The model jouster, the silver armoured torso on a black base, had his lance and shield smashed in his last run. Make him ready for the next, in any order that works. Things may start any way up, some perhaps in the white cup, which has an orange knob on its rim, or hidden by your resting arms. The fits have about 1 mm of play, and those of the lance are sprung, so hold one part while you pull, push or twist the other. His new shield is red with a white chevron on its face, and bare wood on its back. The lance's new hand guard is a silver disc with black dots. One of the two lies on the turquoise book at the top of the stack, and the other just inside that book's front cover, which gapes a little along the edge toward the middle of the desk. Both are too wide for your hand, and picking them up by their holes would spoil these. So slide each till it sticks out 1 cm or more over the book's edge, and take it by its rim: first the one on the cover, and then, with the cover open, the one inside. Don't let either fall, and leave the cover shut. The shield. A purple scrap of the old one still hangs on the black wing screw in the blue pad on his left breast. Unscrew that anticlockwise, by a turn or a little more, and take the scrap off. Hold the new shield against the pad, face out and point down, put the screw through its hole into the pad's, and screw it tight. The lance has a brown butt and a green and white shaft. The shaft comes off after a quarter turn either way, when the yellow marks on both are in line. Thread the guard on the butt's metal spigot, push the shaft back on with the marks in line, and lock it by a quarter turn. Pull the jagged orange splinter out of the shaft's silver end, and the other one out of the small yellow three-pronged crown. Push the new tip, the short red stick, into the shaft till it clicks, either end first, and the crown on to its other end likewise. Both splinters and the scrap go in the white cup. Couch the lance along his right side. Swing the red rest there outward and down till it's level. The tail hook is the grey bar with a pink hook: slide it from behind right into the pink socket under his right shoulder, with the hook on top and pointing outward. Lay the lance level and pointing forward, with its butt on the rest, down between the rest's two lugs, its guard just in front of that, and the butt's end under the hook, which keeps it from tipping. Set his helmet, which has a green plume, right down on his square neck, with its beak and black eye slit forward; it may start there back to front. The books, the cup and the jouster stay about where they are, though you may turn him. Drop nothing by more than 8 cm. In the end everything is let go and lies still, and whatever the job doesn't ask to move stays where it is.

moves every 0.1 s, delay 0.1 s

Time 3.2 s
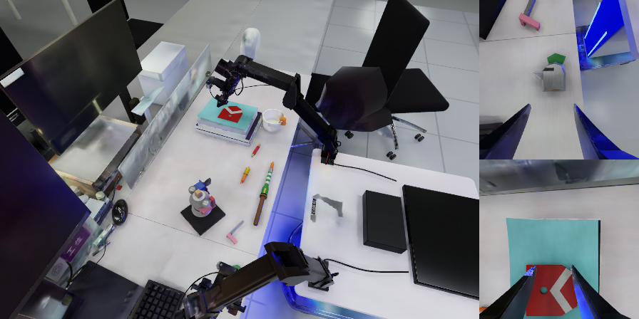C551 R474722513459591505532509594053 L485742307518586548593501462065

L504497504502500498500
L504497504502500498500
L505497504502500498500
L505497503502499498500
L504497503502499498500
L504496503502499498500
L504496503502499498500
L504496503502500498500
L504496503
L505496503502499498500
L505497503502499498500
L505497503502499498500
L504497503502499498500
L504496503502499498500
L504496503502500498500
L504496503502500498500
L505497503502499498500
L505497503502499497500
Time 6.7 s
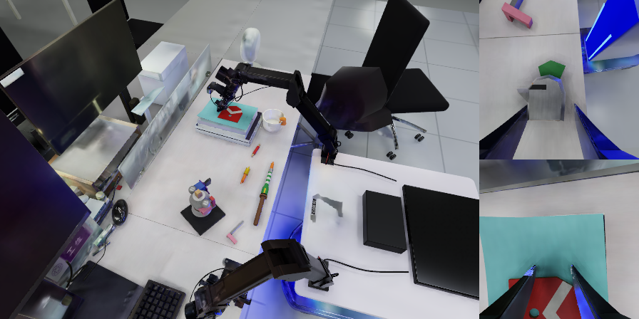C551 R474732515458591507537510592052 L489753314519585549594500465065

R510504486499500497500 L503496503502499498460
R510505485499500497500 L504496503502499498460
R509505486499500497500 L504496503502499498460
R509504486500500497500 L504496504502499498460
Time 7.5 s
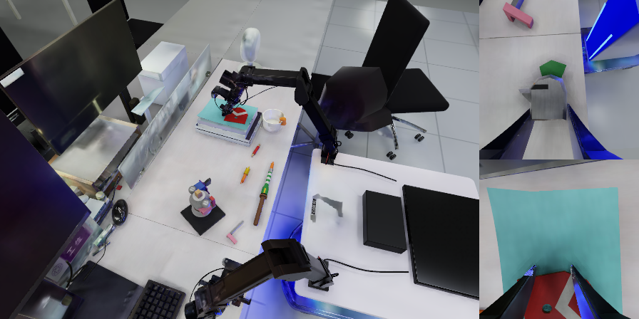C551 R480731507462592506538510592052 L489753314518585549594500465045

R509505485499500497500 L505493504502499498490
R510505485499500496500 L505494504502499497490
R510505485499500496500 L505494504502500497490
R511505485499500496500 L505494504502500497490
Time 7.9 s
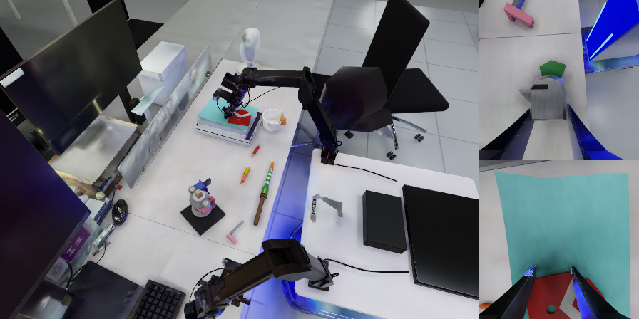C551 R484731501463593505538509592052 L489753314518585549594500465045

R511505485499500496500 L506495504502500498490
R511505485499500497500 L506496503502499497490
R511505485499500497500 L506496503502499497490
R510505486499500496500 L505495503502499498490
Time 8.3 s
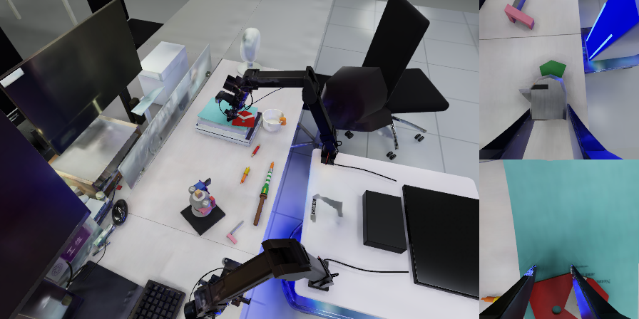C551 R487731497465594505538509592052 L489752314518585549594500465045

R508505488499500497500 L505495503502499498490
R508505490499500497500 L505495503502499498490
R504501495499500497500 L505495503502499498490
R500497500 L505495503502500498490
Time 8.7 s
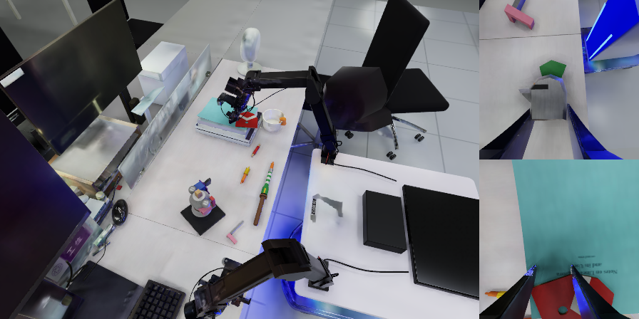C551 R489731493466594504538510592052 L489752314518585549594500465045

R498493504 L505495503502499498490
R497493504 L504496503502499498490
R499491504 L504496503
R500490502 L504496503
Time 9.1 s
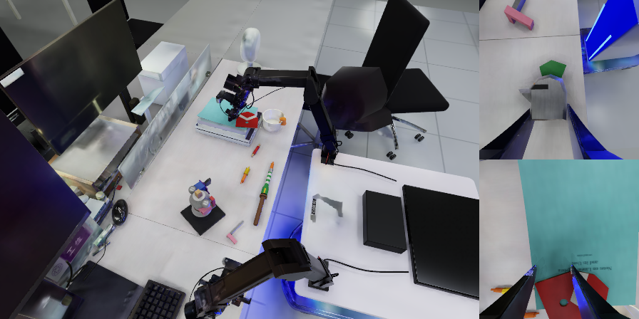C551 R488727493467594503538510592052 L489752314518585549594500465045

R500493501 L504496503
R500495500 L503496503
R500497500 L503496503
R500496500 L502497502
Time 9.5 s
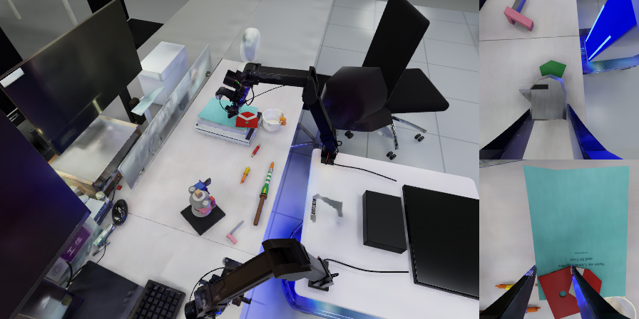C551 R488722494467594503538510592052 L490752314519585549594499465045

R500496500 L502497502
L502497502
R500500500 L502497502
R500499500 L502497503
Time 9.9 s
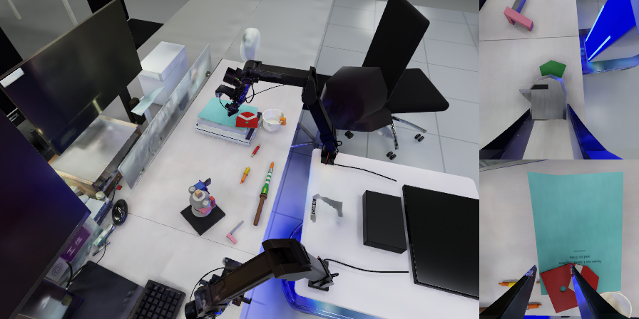C551 R488720494467594503538510592052 L490752314519585549594499465045

L502497503
R500502501 L501498502
R499504501 L501498502
R499504501 L501498502
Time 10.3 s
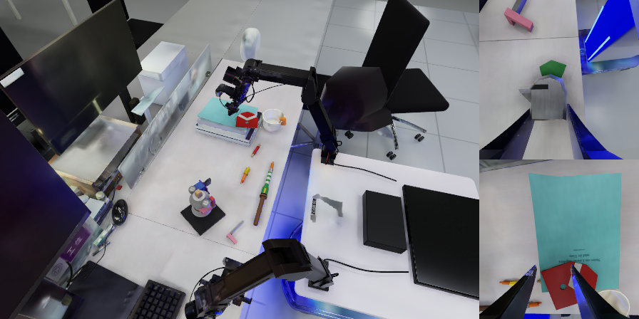C551 R489718494468595503538510592052 L490752314519585550594499465045

R499504500 L501498502
R499504500 L501498502
R499504500 L501498502
R499504500 L500499502
R499504500
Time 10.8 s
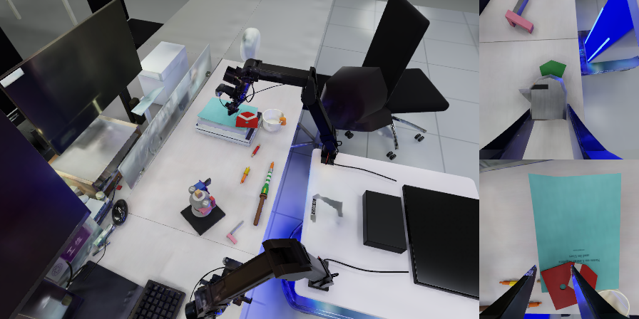C551 R489719494468595503538510592052 L490751314519584550594499466045

R499503500
hold
hold
hold
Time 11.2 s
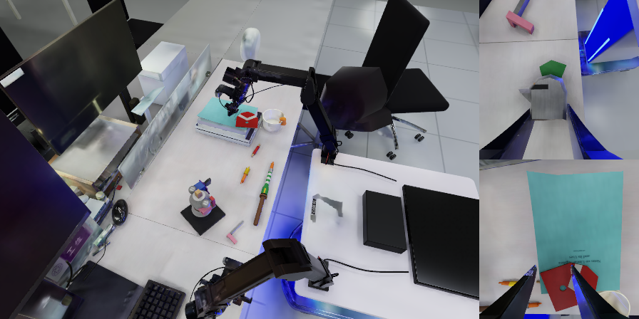C551 R488719494468595503538510592052 L490751315519584551594499466045

R502500489495503500500 L499489500
R505501478490506500500 L498478499
R509501461482511500500 L499471504497504503490
R511499449477514500500 L501471510494507505490
R510497442473517499500 L504480522487514510490
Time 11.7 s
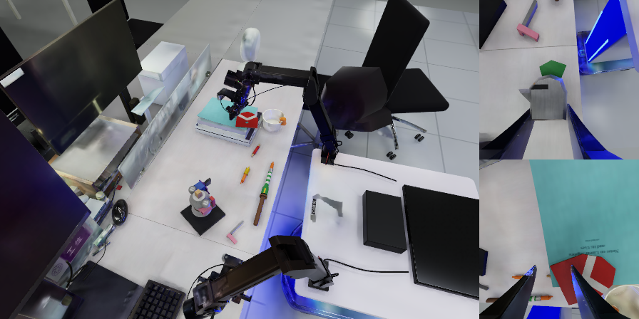C551 R491721485470595492546521586052 L489743315518585549593501464045

R510498441472519497500 L506490529481519515490
R510498440471519493500 L505495533479520519490
R510498440471519490500 L501496531479519522490
R511498440472518487508 L499496531480517525490
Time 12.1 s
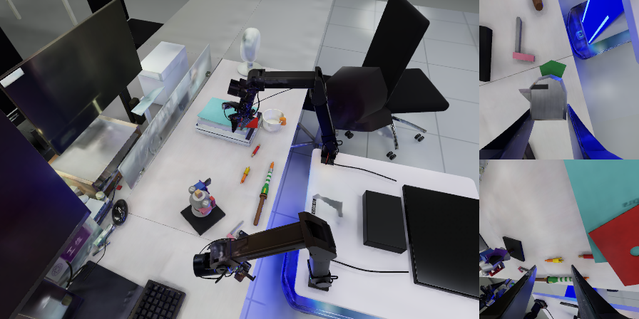C551 R496721463472590467565543563052 L493738329510596527580508441045

R512497439473518484508 L498495533481516527490
R512497441475517482509 L497493535483514529490
R512497443476516480505 L495492536485512531490
R511497450479513481500 L494490538488510534490
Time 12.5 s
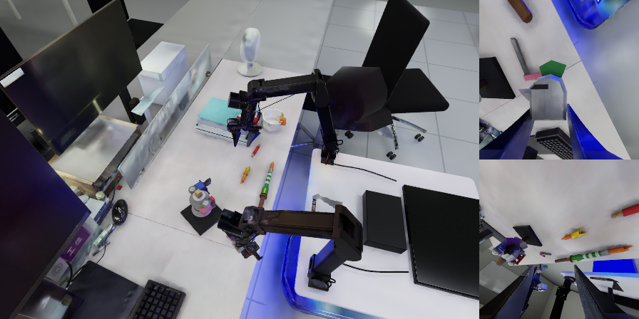C551 R501722440481581445584542533062 L497736344484598508560516421045

R510497455481511482500 L493488540491509536490
R507498466486509485500 L493485544496507538490
R505499473489507487500 L492483546500505539490
R504500481492505491500 L493480549506503539490
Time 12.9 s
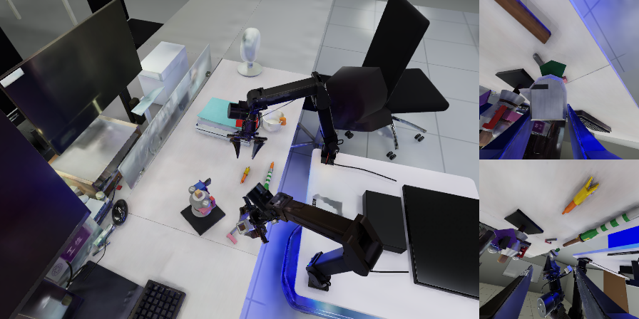C551 R505721425488572432595529515063 L501735360449586504536526411045

R503500486493503493500 L493477550510501539490
R502500492496502496500 L495475552516499538490
R501499496497501498500 L497475553520498537490
R501499498 L498473553525497533490
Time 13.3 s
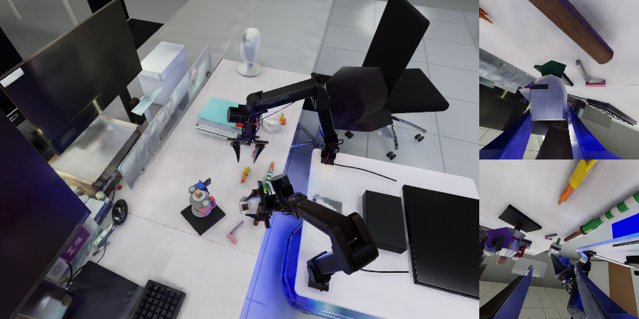C551 R506721420491569428597523510063 L503733380420558518513546412045

R501499498 L500470552530496530490
L500470545531495523490
L501472538530494517490
L500475528526494512490
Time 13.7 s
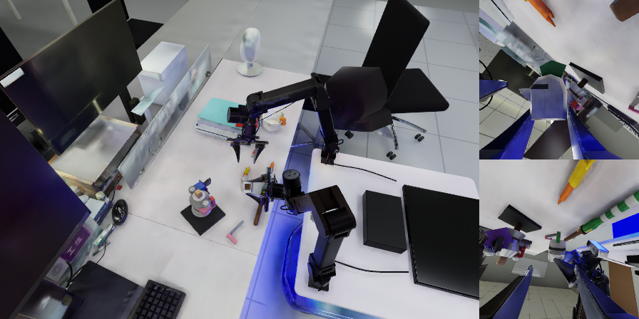C551 R506721420491569428597523509063 L504729400409525532494569428045

L501479521523495509490
L500484512518495507490
L500486507514496505490
L499488500510496503490
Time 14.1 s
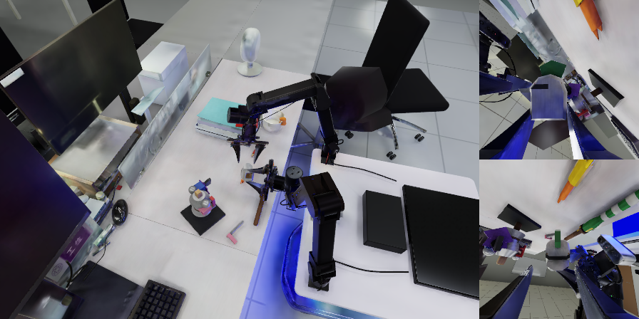C551 R506721420491568427597522509063 L505725410407510535488581443045

L498490497507496502490
L498492495506495501490
L498493495505496501490
L498493496505496501490
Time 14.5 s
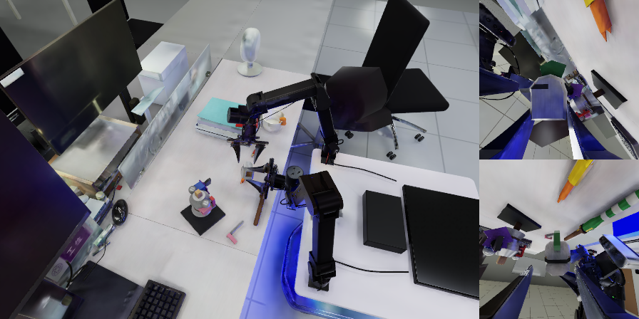C551 R506721420491568427597522509063 L506724410407508535487583445045

L498493496505496501490
L498493496505496501490
L498494495505496501490
L498494495505496501490
R500506496 L498494496505496501490
R501512492498499500500 L498494496505496501490
R500510493 L498493495505496501490
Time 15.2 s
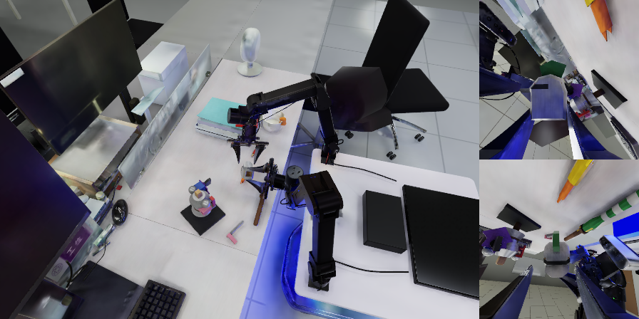C551 R506722419491567427597522509063 L505724411406508534487583446045

R499509494 L498493495505497501490
R499510493498500500500 L498493495505497501490
R500510493 L498493495505496501490
R499507494 L498493495505496501490
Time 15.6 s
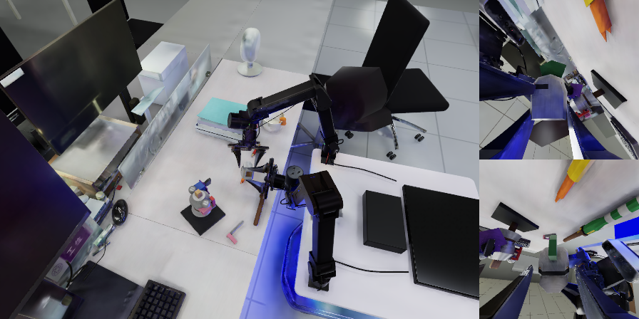C551 R506726416492566425597523509063 L505724410406508534487583445045

R498507495 L498493495505496501490
R498508494 L498493496505496501490
R499508495 L498493496505496501490
R499507496 L498493495505497501490
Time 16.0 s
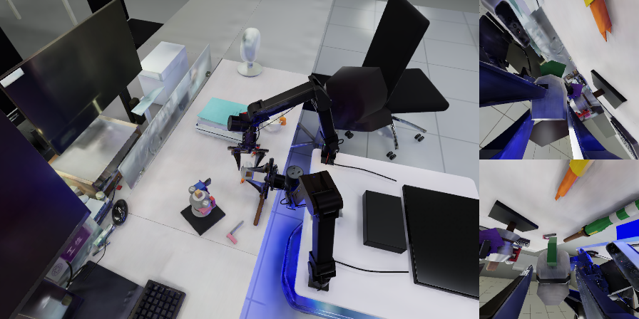C551 R506727414492565424597523509063 L505724411406508534487583445045

R498507496 L498493495505497501490
R498506498 L498493495505496501490
R499506499 L498493495505496501490
R499505501501500499460 L498493495505496501490
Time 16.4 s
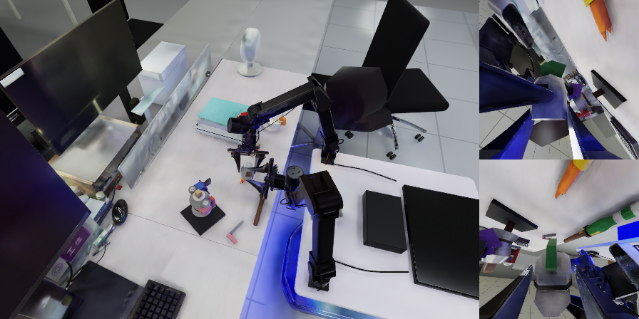C551 R506728413492565424597523509063 L505724410406508534487583445045

R499504501501500499460 L498493496505497501490
R499504501501500499460 L498493496505497501490
R499503501501501500460 L498493495505496501490
R499503501501501499460 L498493496505496501490
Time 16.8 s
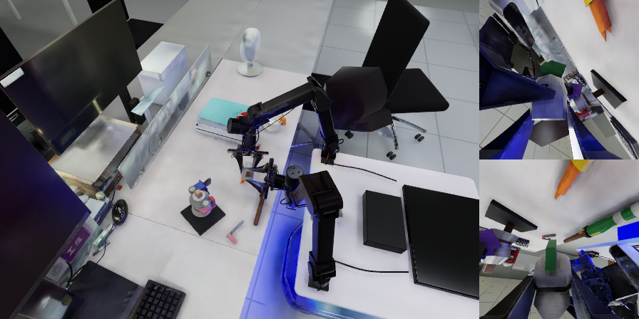C551 R506729413492565424597523509044 L505725410406508534487583445045

R499503501501500500460 L498492496505496501490
R499503501 L498492496506497501490
R499502501 L498492496506497501490
R499503501 L498492496506496501490
R499503501 L498492496506496501490
R499503501 L498492495506496501490
R499503501 L498492496506497501490
R499503501 L498492496506497501490
R499502501 L498492496506496501490
R499502501 L498492496506496501490
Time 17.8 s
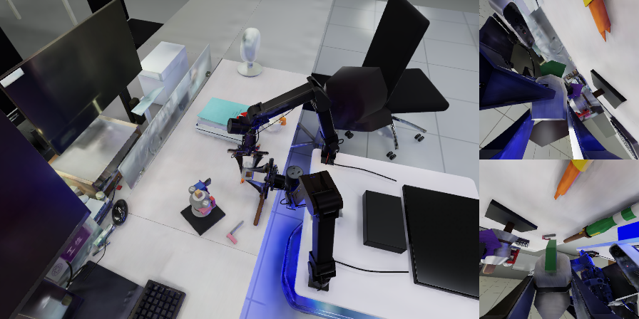C551 R506729413492564424597523509044 L505725410406508534487583445045

R499502501 L498492496506496501490
R500502502 L499492496506497501490
R500502502 L499492496506497501490
R499502502 L499492496505497501490
R500502501 L499492496505497501490
R500502501 L499493496505497501490
R499502502 L499493496505497501490
R499502502 L499492496505497501490
R500502502 L499492496505497501490
R500502501 L499493496505497501490
R500502501 L499493496505497501490
R500502502 L499492496505497501490
R499502502 L499492496505497501490
R499502502 L499493496505497501490
R500502501 L499493496505497501490
R500502501 L499492496505497501490
R500502501 L499492496505497501514
R499502502 L499493496505497501514
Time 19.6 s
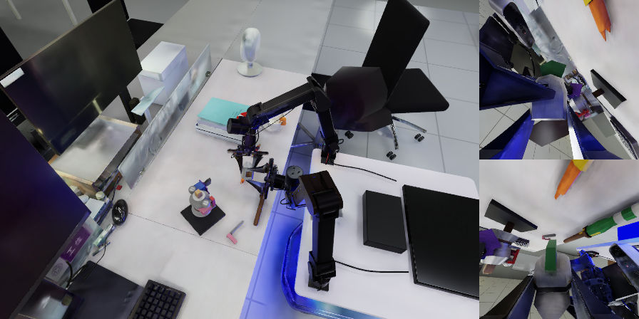C551 R506729413492564424597523509044 L505725410406508534487583445046

R499502502 L499493496505497501512
R501500500 L499496497503498501500
L499496497503498501500
L499496497503498501500
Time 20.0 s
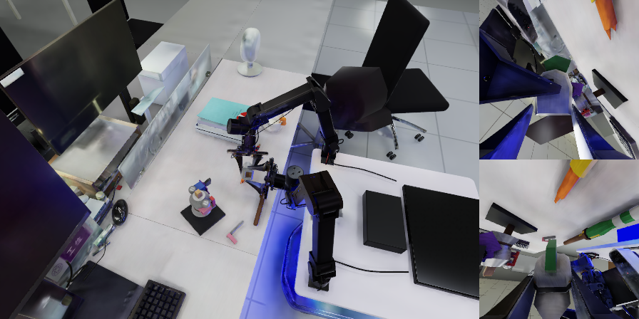C551 R506730413492566425597522509044 L505723410406507533487584447058

L499497497503498500500
L499497497502498500500
L499497497502498501500
R500498499 L509496494502498501500
